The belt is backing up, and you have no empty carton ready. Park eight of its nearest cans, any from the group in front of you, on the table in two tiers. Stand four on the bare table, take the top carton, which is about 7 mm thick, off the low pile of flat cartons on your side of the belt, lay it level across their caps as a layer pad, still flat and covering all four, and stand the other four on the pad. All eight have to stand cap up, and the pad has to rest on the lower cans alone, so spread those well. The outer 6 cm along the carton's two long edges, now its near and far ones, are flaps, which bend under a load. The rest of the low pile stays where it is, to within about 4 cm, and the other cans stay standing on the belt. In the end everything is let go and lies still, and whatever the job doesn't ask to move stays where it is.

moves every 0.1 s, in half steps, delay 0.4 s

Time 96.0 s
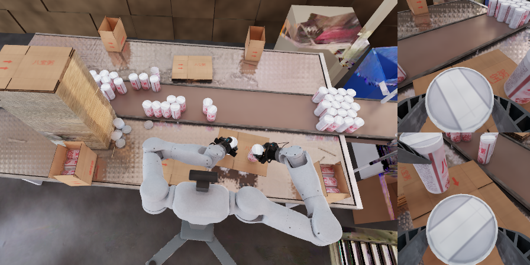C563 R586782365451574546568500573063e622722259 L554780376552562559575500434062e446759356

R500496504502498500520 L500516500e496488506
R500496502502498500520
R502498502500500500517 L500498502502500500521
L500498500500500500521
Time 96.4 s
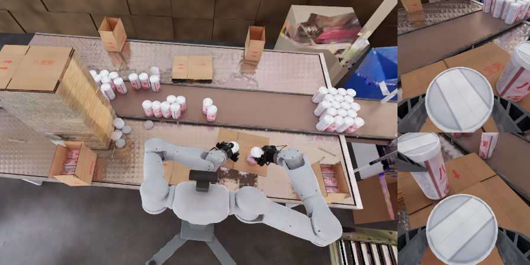C563 R586788364451575545568501573063e622722260 L556787372553562558574500433062e447760356

L500498500500500500517
Le500488506
Le500490504
hold
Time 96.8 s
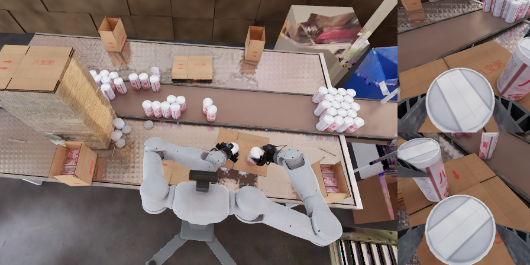C563 R586788364451574545568500573081e622722260 L556788372553561558574500433064e447759357

hold
hold
R500482500 L500482500
R500462500 L500464500
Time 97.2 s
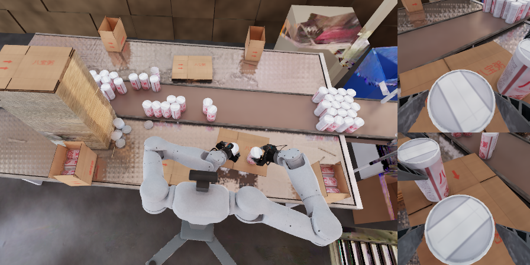C563 R586788365451574545568500573081e622722260 L556788373553561558574500433081e447758357

R499442508 L500440504
R497434512 L498430504
R493452541504504500500 L478444524500492500500e489444517
R493474567504508500500 L459466541496484500500e473442514
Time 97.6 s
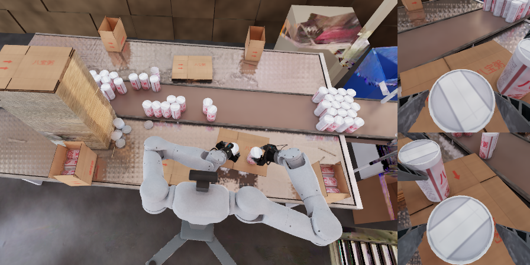C563 R587787364451575545568501573081e622722260 L555788372553562558574500433081e447757357

R483488599502508500500 L429480571496474502500
R478492626500512500500 L408488588492466503500
R459502635500512502500 L396498599490460501500e433460491
R443510636502512502500 L393502604490460501500e435454488
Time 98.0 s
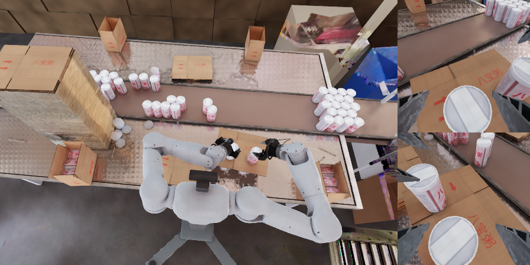C563 R586776370452575547570500571081e623724263 L553776375551563558576499435081e446750360

R424524625502512502500 L389510606490460505500
R410534616502512502500 L391518604490460503500
R398550599498512502500 L392530600488460501500
R390558590498512502500 L394540597488462501500e469480488
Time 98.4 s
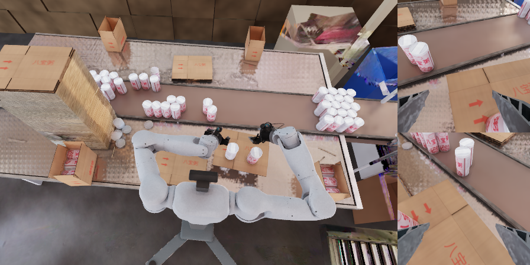C563 R584775391458575551577500564081e627729282 L537775389538568563588496452081e436744359

R385562584498510502500 L396546595488462503500e477478492
R385564580498510502500 L392542596490462505500
R387562578498512502500 L394546593488462503500
R387560578498512502500e412528594 L396550593488462503500
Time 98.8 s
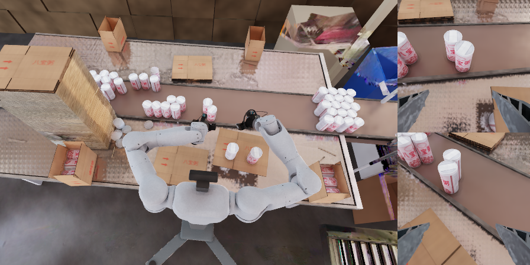C563 R570781416464574557584499554081e623737306 L515779410519573566597495478081e426740356

R400552567498510502500e417514580 L400550591488462503500
R418540558500508498500 L404550587488464503500
R441524542 L417542574490470501500
R456520527500502500500 L430536561492474501500e533494516
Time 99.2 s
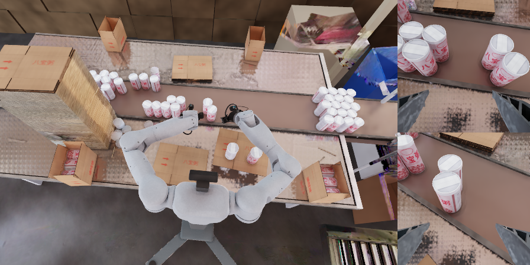C563 R550793433471574560589499545081e609747327 L494788429501579562600496504081e423738355

R481510513 L451524543494482500500e531492514
R492502505 L464512533496488502500
L485504517498494500500
Re502490502 L496500506
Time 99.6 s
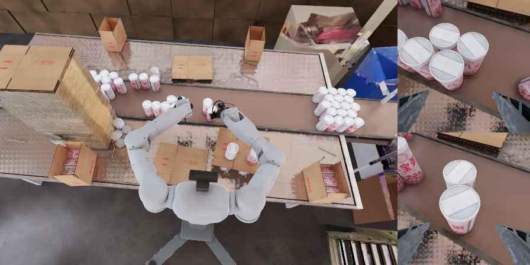C563 R534803446474575561592500539081e594750340 L473799448484584552595499531081e429740357

Re504490502
R504498502
hold
hold
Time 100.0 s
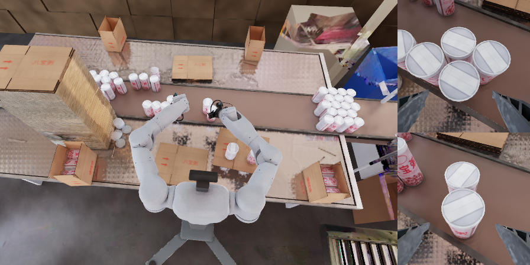C563 R532804447474575561592500538081e592750342 L467802453480585549593500538081e433739359

hold
hold
hold
hold
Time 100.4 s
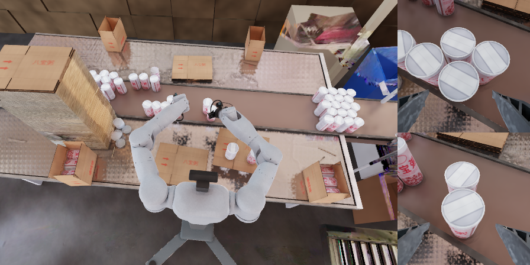C563 R532803447475575562592500538081e592749342 L467802453480585549593500538081e433739359

R495512510 L497514508
R489526521 L493528515
R484542531 L487548521
R479552540 L486560527
R480546533 L487554521
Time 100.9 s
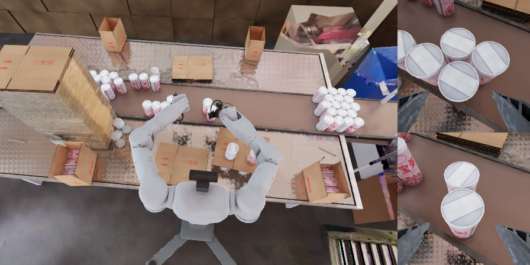C563 R532803447475575562592500538081e592749342 L467802453480585549593500538081e433739359

R481536521 L489540513
R489520511500500500460 L494522504500498502460
R494510500500500500460 L496510498500498502460
R498506498498500500460 L500504498500500500460
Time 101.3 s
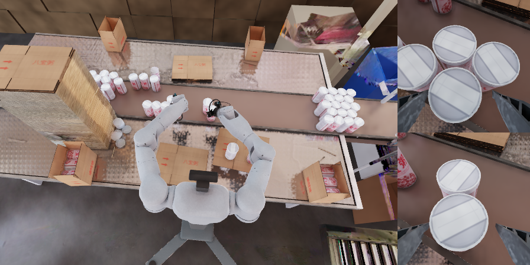C563 R530811454475574562593500538081e584751346 L466810459481585549593499538081e438742360

R500506498498500500460 L502504498498500500460
R502490496498500500460 L502486496498500500460
R502474496498500500460 L502468496500500500460
R506438494 L499430490
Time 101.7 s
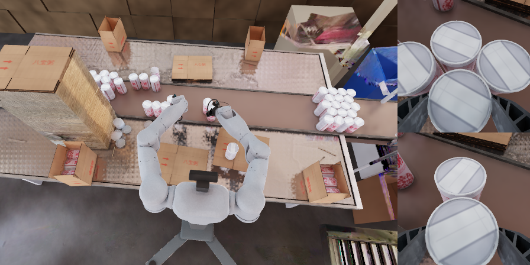C563 R528814457475574562593500538062e579751348 L464814460479585549592500539062e441743361

R508404495 L497400484502502500490
R525390482504496502490 L499386460502508500490
R544392467504494502490 L498388436502510500490
R565396451504492502490 L509396423504514498490
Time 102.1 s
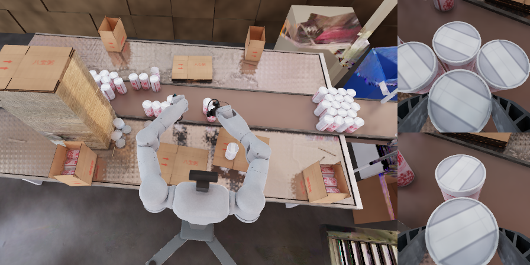C563 R529812455475576560593500538062e581750347 L465810458479585548592501539062e438742360

R574396443504490502490e595438445 L519402421504516498490
R586412432504488500490e595436429 L553426420504520500490
R597426425506484498490 L579444426504524500490
R605456417504482500490 L609470428502530500490e508466505
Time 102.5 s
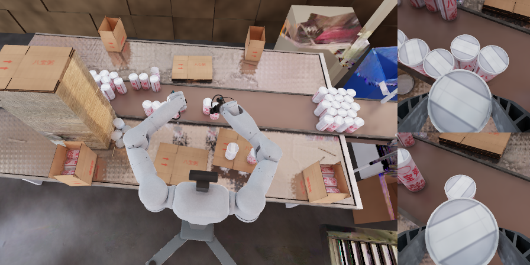C563 R534794448473576559591501541062e593743343 L464791447481586548594501534062e427735357

R608478412502482500490 L622482438504530500490e527462516
R608490410502480500490 L630490439502532500490
R606490411502480500490 L632492437502532500490
R608490410502480500490 L632494437502530500490
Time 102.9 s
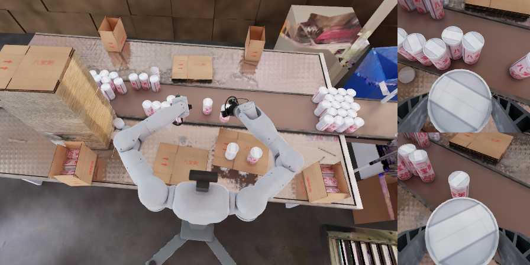C563 R547780435466575557586501551062e609735331 L474779433488586550598501522062e419731353

R606490413502480500490 L632494437502530500490e568464523
R604492413502480500490 L632494437502530500490e574456521
R602492411502480502490 L628492439504532502490
R599494419502482502490 L624494441502530500490
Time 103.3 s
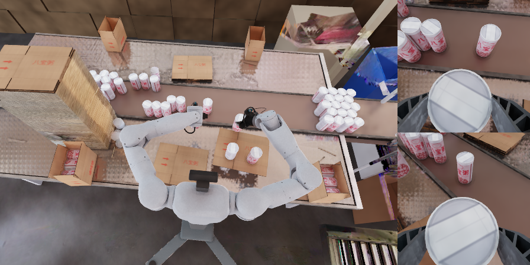C563 R569779414456575549575501567062e622730308 L503778418501585552600500498062e428725357

R593496426500484500490 L618496444502528500490
R570504443500488500490 L599500455502522500490e570468503
R553512460502494500490 L580508465502518500490e560466498
R529530478 L539522487504508502490
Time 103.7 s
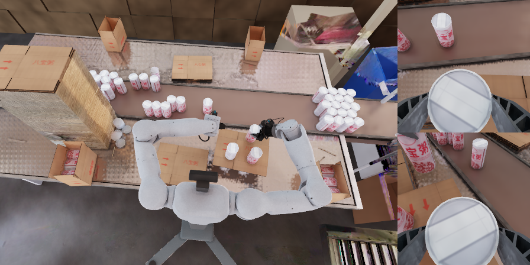C563 R588779395447575541561500579062e626729292 L529778404512585551597500476062e443720362

R513544491 L518540497
R502540496 L504542502
R500532498 L500536500
R500516502 L500516502e502492498
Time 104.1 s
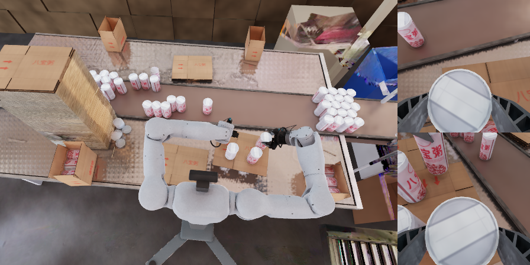C563 R600781384444575536554500584062e627730284 L547780395520585549593500462062e456717363

L500504502e502482498
R500500500500498500521 L500502500500502500521
R500500500500498500521 L500502500500502500521
R500500500500500500518 L500502500500500500517
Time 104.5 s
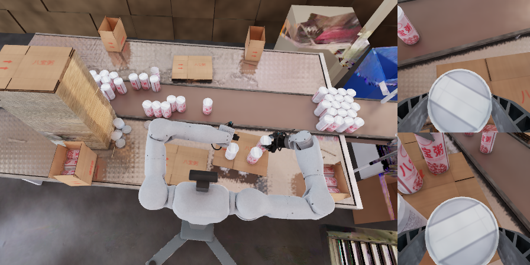C563 R601788383444575537555500584062e627730284 L548787395520585549593500462062e458720363

hold
hold
hold
hold
